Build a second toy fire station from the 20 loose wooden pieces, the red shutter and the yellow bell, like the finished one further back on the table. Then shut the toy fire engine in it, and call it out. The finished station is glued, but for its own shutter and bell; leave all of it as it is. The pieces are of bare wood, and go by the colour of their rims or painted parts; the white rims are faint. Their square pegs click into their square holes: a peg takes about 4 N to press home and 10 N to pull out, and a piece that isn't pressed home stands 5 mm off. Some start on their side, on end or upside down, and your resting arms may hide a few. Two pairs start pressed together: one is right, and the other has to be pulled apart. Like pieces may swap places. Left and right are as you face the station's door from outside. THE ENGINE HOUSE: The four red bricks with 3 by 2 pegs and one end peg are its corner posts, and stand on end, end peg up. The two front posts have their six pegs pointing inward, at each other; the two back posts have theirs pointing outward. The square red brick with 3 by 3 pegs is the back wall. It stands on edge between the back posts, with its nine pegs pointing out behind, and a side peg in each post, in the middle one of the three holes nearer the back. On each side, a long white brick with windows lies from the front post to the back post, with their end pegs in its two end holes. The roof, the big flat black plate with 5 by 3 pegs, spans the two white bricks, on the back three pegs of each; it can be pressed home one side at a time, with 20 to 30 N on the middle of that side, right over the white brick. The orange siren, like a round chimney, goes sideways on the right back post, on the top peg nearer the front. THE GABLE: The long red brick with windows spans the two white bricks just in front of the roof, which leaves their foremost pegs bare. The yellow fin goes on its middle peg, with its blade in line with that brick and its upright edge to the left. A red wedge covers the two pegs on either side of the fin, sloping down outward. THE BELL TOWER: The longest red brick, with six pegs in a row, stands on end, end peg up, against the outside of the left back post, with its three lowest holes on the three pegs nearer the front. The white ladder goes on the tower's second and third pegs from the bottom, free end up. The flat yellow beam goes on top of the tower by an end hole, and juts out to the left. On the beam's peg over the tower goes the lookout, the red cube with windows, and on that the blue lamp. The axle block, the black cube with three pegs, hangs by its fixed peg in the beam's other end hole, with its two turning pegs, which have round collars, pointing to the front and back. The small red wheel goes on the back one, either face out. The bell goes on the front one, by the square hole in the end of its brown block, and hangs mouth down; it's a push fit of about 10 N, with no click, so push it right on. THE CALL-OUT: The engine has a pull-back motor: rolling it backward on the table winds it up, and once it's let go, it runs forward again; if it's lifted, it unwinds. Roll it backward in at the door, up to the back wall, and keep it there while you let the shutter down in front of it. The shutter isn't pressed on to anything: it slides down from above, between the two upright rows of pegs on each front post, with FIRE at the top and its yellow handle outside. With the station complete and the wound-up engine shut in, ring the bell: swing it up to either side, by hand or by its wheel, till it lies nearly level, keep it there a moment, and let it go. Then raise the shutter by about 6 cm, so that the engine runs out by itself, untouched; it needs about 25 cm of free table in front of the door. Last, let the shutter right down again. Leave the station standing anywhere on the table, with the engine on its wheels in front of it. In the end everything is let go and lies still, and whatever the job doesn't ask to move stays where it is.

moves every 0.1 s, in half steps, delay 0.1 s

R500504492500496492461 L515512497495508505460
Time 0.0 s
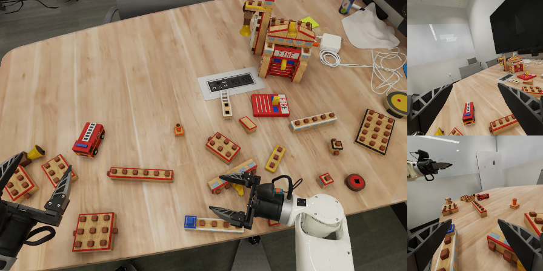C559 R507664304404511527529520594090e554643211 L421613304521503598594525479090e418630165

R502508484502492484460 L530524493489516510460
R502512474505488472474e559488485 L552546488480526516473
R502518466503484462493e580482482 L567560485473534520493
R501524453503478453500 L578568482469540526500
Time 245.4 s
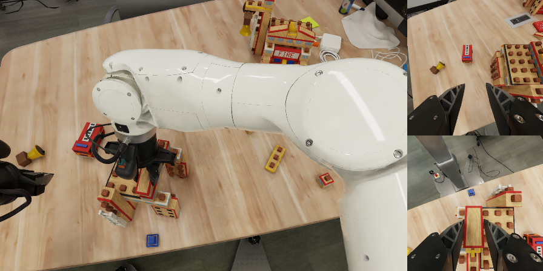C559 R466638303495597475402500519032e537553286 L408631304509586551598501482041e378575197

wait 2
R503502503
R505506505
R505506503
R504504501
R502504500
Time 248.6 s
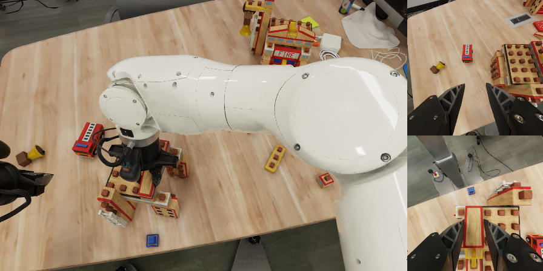C559 R467643304494597475402499519032e534552286 L408631303509586550598501482041e378575197

R504512501
R504508501
R504506501e492498498
R504506501
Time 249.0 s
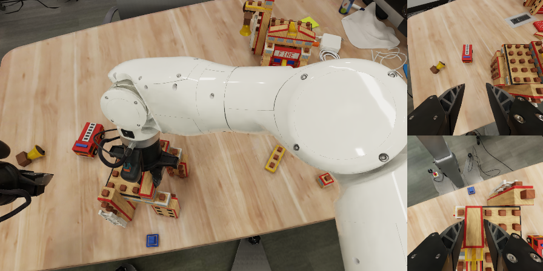C559 R467644304494597475402499519032e534552286 L408631303509586550598501482041e378575197

R504506501
R504506501
R502502500
R500498500
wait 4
R500500500498500500519
R500500500500500500519
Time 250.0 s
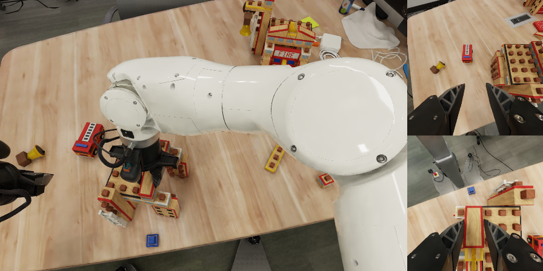C559 R467644304495597474402500519032e533551285 L408631303509586550598501482041e378575197

R498500500500500500516
hold
hold
hold
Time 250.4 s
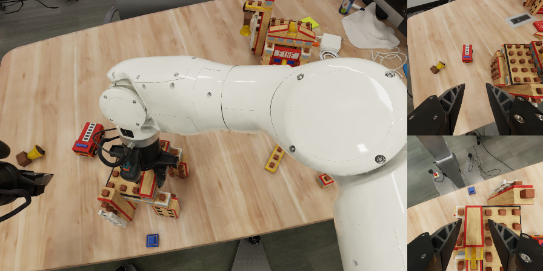C559 R467644304495597475402500519049e533551285 L408631303509586550598501482041e378575197

hold
R500488502
R501476506
R505454515
R508442518
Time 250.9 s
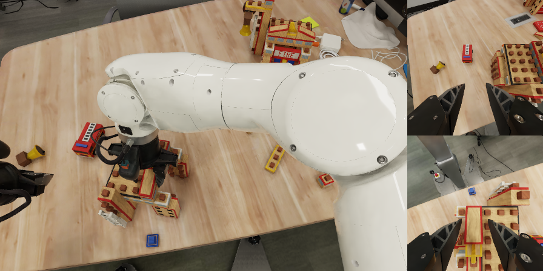C559 R467641304496596474402500518049e534550285 L408631303509586550598501482041e378575197

R540450512508494502500
R574464501512488503500
R607482491512486501500
R621494486514484501500
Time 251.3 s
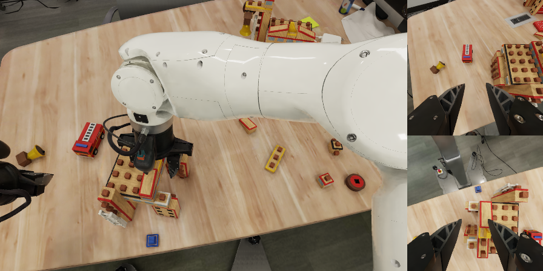C559 R477632306495598479401498513049e545543283 L408631303509586550598501482041e378575197

R623500509516482502511 Le500486502
R617498536516480502511e611512481 Le500484502
R606500562514482501506e598532486
R596502572514484503500
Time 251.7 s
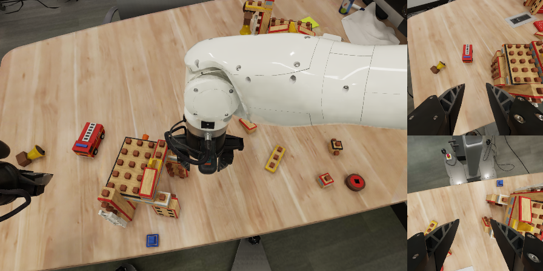C559 R502632311497599490400497498059e567540279 L408631303509586550598501482041e378574197

R594504580516484504500
R596506580516484504500
R577536584514486503500
R558566586514486501500e524570512
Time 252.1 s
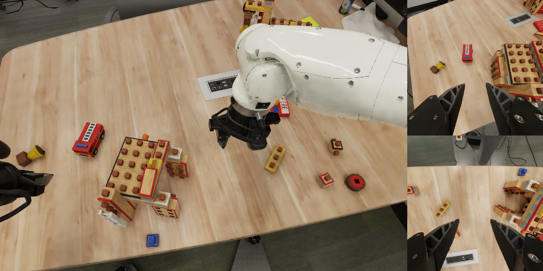C559 R521633327495600501402495483059e580548276 L408631303509586550598501482041e378574197

R544584582514484501500e512580519
R536588581514484503500
R536588581512484503500
R538590581512484503500 Le500486502
